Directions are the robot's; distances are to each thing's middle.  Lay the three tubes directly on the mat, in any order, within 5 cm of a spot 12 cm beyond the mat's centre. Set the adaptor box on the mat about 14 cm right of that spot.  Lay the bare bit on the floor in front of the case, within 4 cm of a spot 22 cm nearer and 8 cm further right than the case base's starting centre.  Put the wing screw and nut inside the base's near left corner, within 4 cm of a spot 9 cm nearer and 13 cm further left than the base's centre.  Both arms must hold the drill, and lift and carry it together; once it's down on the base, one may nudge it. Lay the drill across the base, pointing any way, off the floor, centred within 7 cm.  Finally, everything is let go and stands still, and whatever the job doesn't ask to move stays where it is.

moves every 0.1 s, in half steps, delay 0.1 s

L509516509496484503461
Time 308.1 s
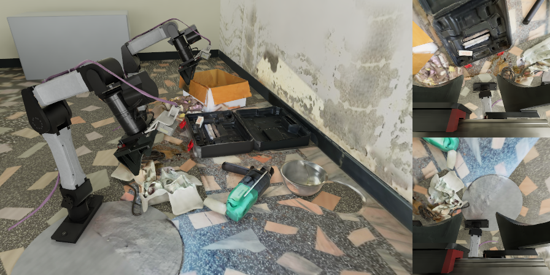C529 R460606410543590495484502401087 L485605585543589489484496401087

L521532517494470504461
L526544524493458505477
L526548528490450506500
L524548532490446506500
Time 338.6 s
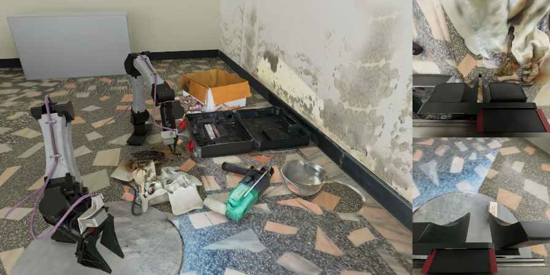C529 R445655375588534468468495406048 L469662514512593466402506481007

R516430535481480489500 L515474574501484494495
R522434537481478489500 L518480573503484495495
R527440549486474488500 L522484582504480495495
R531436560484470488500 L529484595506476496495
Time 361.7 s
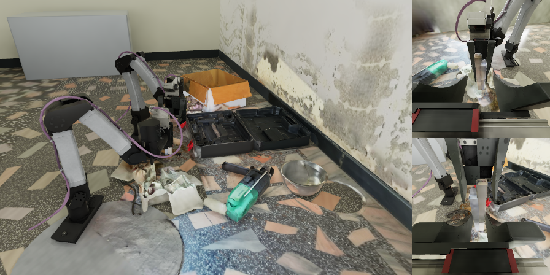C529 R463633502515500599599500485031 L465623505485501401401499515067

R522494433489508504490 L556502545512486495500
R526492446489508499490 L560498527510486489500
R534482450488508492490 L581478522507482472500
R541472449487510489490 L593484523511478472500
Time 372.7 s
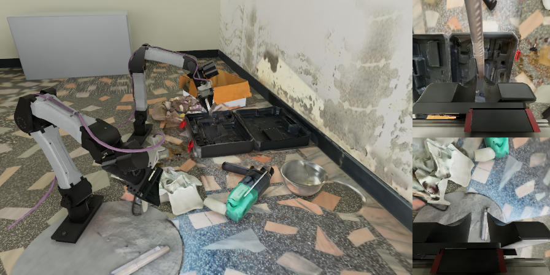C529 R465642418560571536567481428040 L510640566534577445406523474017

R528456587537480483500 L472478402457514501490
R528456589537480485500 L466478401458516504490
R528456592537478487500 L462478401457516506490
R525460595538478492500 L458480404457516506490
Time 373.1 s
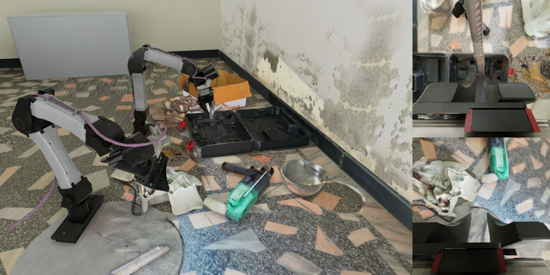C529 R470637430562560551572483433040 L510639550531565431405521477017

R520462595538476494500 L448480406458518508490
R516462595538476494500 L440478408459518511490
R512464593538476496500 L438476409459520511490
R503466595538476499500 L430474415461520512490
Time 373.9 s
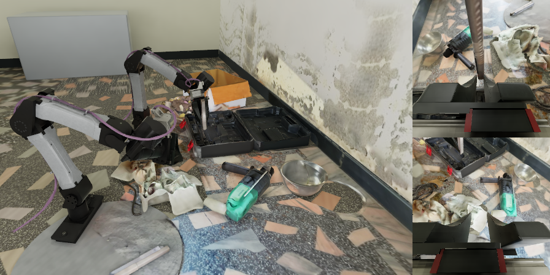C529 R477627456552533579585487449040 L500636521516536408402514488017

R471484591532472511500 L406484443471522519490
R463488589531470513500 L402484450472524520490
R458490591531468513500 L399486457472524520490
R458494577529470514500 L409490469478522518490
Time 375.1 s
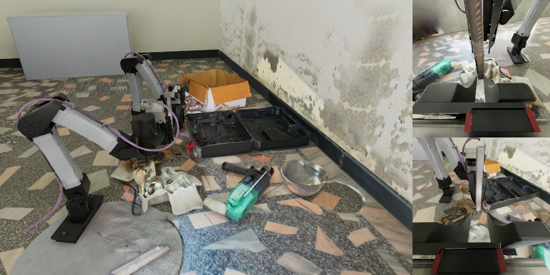C529 R463622490515499599599494485040 L467632500486501401401504514017

R500504555501496512500 L481508511501504507490
R511494541502502505500 L483508512
R519486534504504502500 L484510510
R521478530503506499500 L486512511
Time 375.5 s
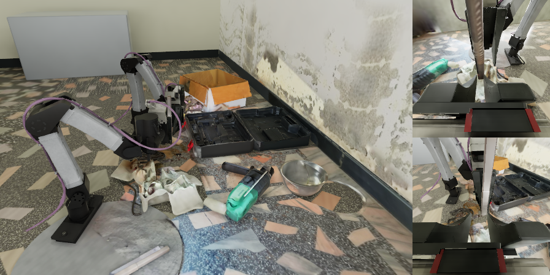C529 R461625498512501599599499488040 L466632500485501401401501515017

R519478529 L489506508
R518478527 L493500505
R519482525 L497496505
R517484520 L498494504
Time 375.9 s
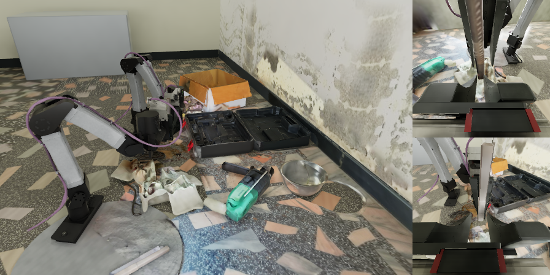C529 R462624501512500599599499488040 L465634501484502401401499516017

R515484519 L499492502
R514482520 L500494500
R514482520 L502496501
R513484515
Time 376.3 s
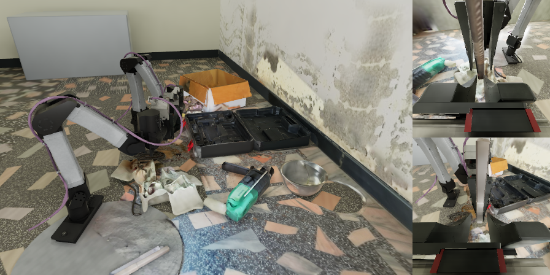C529 R463624504513500599599499487040 L464633501484501401401500516017

R513484509
R512484508
R510484507
R510482507
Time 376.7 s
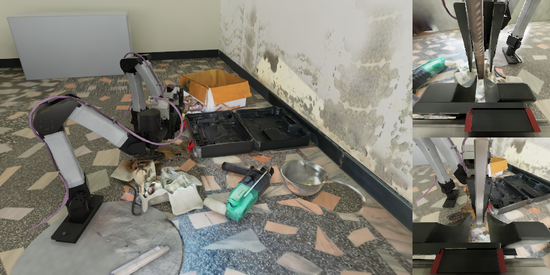C529 R463624504513500599599499487040 L464633501484501401401500516017

R508486506
R505492504
hold
hold
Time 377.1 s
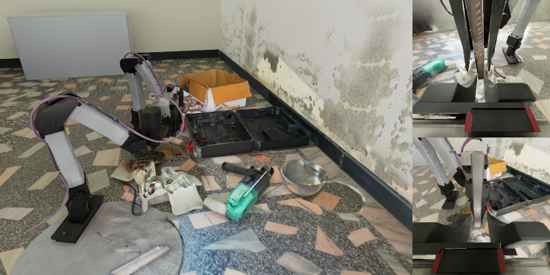C529 R464622505514500599599499486040 L464633501484501401401500516017

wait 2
R496500500
R493500501
R493500501500500500460
R494500499500500500460
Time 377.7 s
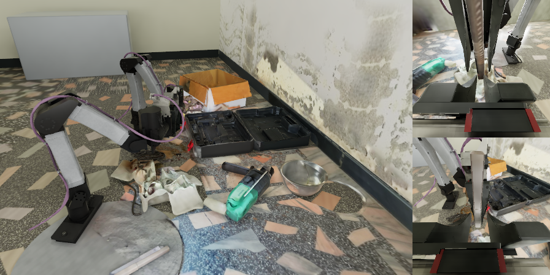C529 R464622505514500599599499486018 L464633501484501401401500516017

R495500497500500500482
R497500496501500498485
R497500496501500498485
R497500496501500498485
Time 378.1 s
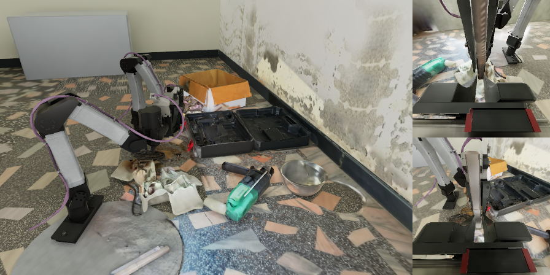C529 R464622505513500599599500487016 L464633501484501401401501516016

R497500496 L500500500500500500539
R497500496 L500500500500500500539
R497502496 L500500500500500500530
R495504497
R495504497
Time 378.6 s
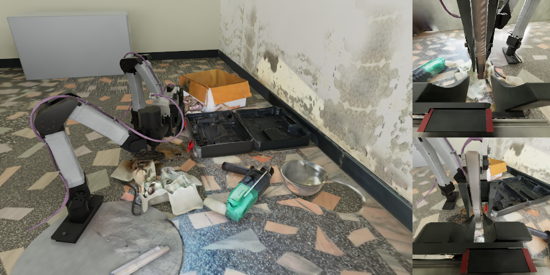C529 R464622505513499599599499486016 L464632501484501401401501516055

R496504498
hold
R495498491 L502502510
R495498482 L505502522
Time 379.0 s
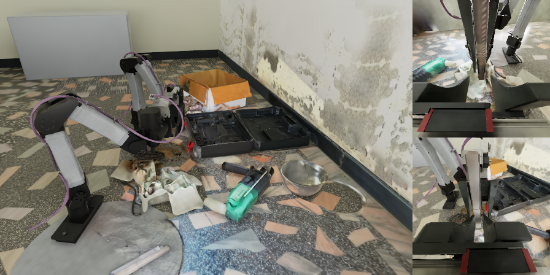C529 R463623505513500599599500487016 L464632501484501401401501517055

R492496462 L508502546
R493494445 L507504563502500501500
R503492430493506501490 L523510558508492502500
R510490425487510503490 L538514541513486500500
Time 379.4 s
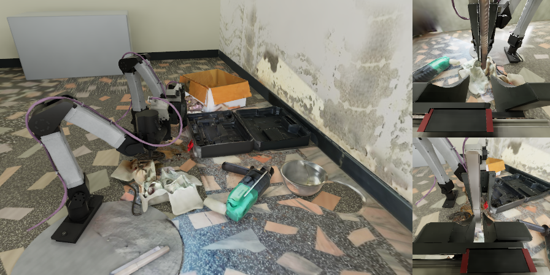C529 R464623497517502599598503483016 L468632510487502401401498513055

R512484444489508495490 L539508521508488493500
R519474443489510486490 L561494517508484479500
R525472435485514486490 L578492518514476480500
R525466443488512483490 L573492516512478479500
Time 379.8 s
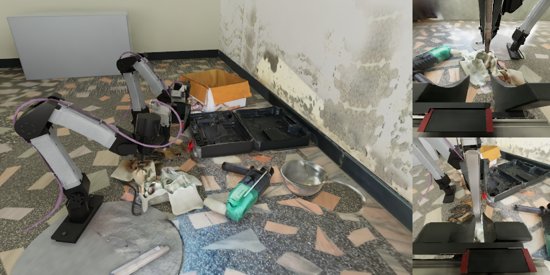C529 R465627486526513596596511473016 L473636514493511401401491506055

R526460442486512478490 L577490520514476471500
R522470433482514482490 L580496528519474474500
R521472439482512482490 L574498527519476476500
R521472435479512479490 L573496529520476472500
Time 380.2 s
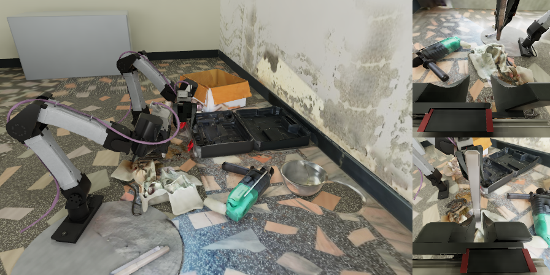C529 R466627475534521591592510463016 L482638518506521402400497494055

R518478427476514481490 L570502534523478476500
R519480425476516481490 L566502537522478477500
R516482423475516479490 L565502541524480478500
R510488420473516482490 L558508544527480482500
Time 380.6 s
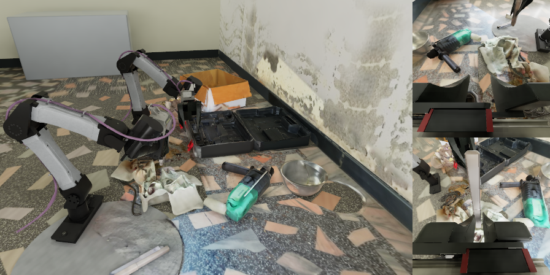C529 R466628465541531586589508454016 L488639523515530406401502485055

R506492416472516484490 L559508547527480482500
R503496417469514485490 L556510550529482481500
R498498417469514487490 L550512551530482484500
R496500418468512489490 L548512552530484484500
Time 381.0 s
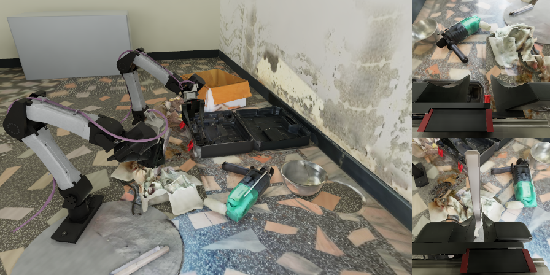C529 R463632450550544574582504443016 L494642531525543413403508476054

R491502418467512490490 L543512557531484486500
R489506419466512492490 L539510561533486487500
R488508420466512492490 L537508561533486487500
R485512421465510498490 L534506563536488486500
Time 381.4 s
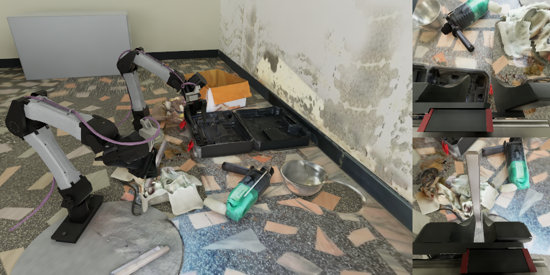C529 R459637438555556562576497435016 L497645540532555423405514470054

R481520421464510505490 L529506568537488489500
R485518430469508505490 L526504564533490487500
R487522427469510509490 L524500570537490489480
R481528426467512517490 L516500577540490491480
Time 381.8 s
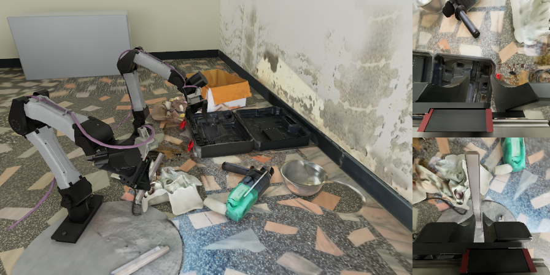C529 R455642427556568548571491430016 L498648550535567435407518468046

R484522441474508516490 L517492562535494488488
R483526438473508523490 L517492566537494489500
R482528433473510527490 L511496572541494493500
R483530425470512534490 L510502580547496499500
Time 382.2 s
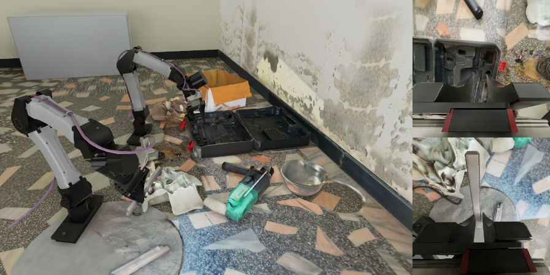C529 R450648419548580535568492427016 L497650559537578449408523468035

R487530422469512536490 L512504580551498500500
R490532421467512540490 L520510572550500502500
R490534424468510542490 L523524567551502509500
R490534429471510541490 L521534557548504515500
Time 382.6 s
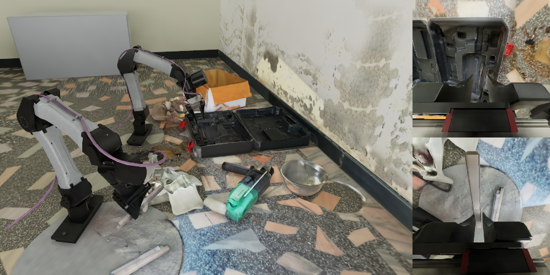C529 R448655408531593520564495424016 L497651570534589468407526473035

R491530436475508537490 L524532547545506513500
R493524445479506530490 L524524538538506510500
R497518456481504524490 L520516528531506509500
R501514462486504520490 L516512521525506508500
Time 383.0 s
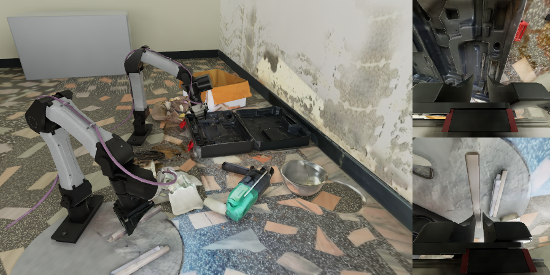C529 R445661400513599509562499422016 L498656576526595485405523479035

R504510469488502514490 L514510516521506508500
R507508472490502511490 L512510512517506506500
R510506476491500509490 L512510508515506505500
R510506476493500510490 L512510508513506506500
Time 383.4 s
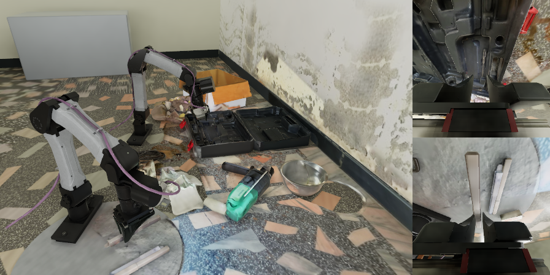C529 R443664397505600504561500421016 L499657578523597491404521482035

R511506478494500508490 L512510508513506506500
R511506478494502508490 L512510508513506506500
R511502481495500506490 L511508505511506505500
R512498486 L510506503509506504500
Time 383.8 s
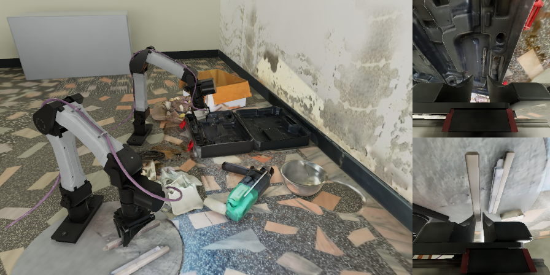C529 R443665395500600502561502420016 L500659580521598495403519483035

R514494489 L508504502508506502500
R515494492 L507504499506504501500
R515494492 L507504499505504503500
R515496492 L507504499505504503500
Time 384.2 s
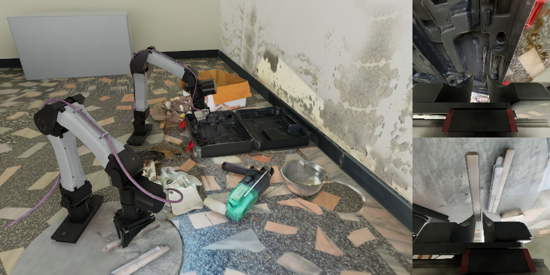C529 R443665394500600501561501420016 L500659580520598496403520485035

R509498495 L506504501
R505498498
R502498501
hold
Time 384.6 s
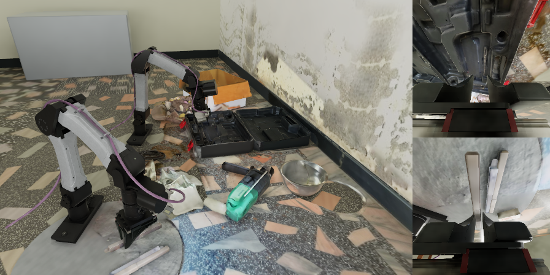C529 R445665393500600500561500421016 L501659580520598497403519486035

hold
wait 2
L514510503501498507508
L526520506503498513508
R500522500 L524544505503498517505
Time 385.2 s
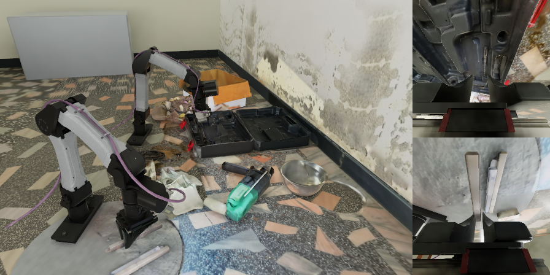C529 R445665393500600500561500421016 L503660579516599498402516487042

R502540501 L510554507502498519500
R496552503 L498552508503498517500
R481550511504500506490 L497538505503498513500
R479544512504500506490 L499530506502498510500
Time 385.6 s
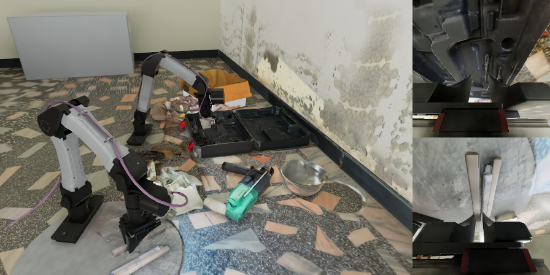C529 R447670392502600499561498421016 L504669579506600500401506487042

R482538509 L501524507501498507500
R482536509504500506490 L499524506501496507500
R481534511504500506490 L499522506501498507500
R481532511504500506490 L499520506499498506500
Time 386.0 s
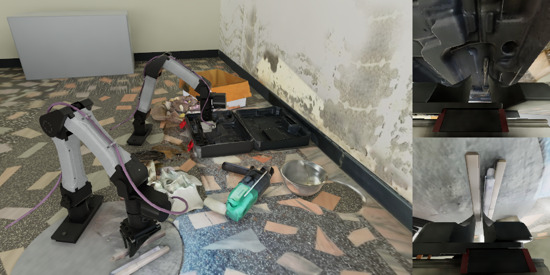C529 R447674392502600499561498421016 L504673579502600501401502487042

R481528511 L499514506
R481528511 L497514505500498504500
R481528511 L500516504
R481526511 L500516504500498504500
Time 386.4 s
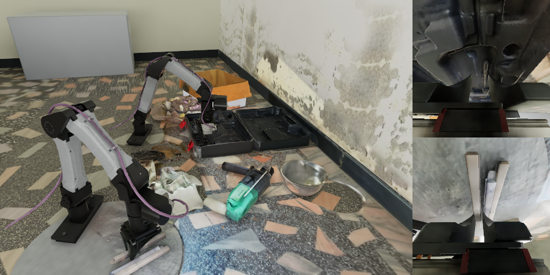C529 R447676392502600499561498421016 L503675579500600501401500487042

R480520510 L499510506
R481516511 L500504504
R482514509 L499504506
R482514509 L499504506
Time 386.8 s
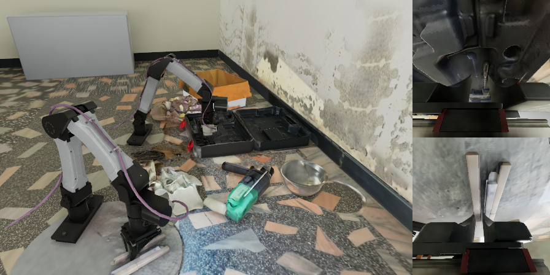C529 R447677393502600500561499421016 L504676579499600501401499487042

R482514509 L499504506
R485512508 L498504504
R491508505 L498504504
R496504503 L498502504
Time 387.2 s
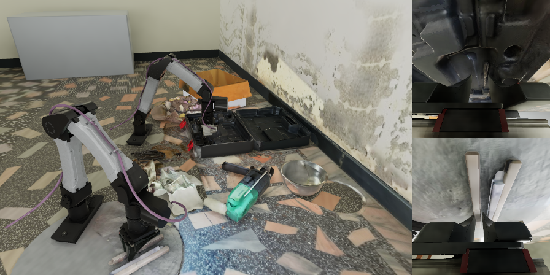C529 R445678394500600501561501421016 L504676579499600501401499487042

L498504504
L497502501
L497502501
hold
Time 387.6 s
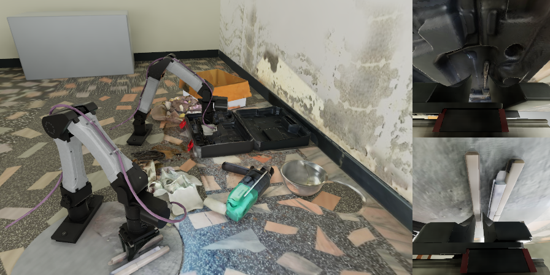C529 R445678394500600501561501421016 L504676580498600501401499487042

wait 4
L498502499500500500471
L498502499500500500471
L496502498499500502483
L496502498
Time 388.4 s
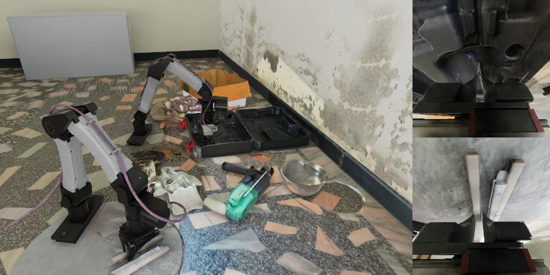C529 R445678394500600501561501421016 L504676580498600501401499487013

hold
hold
hold
hold
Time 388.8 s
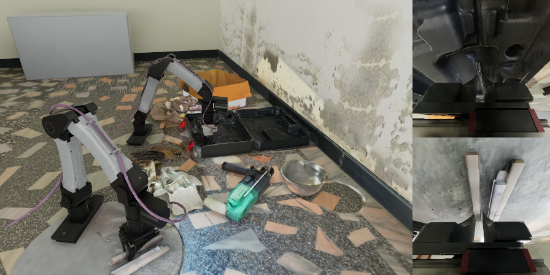C529 R445678394500600501561501421016 L503676580498600501401498487013

L499504497
L501508498
L498508499
L497506501
L498504499
